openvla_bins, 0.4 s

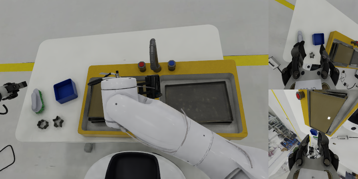R -49 8 683, -7 -8 99, 10 99 9, 29. L -469 -10 830, 23 -28 93, 85 -40 -33, 49. Camera 867, -17 -42 -89

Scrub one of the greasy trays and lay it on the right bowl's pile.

84 156 178 57 160 151 63 114 167 188 92 86 151 109
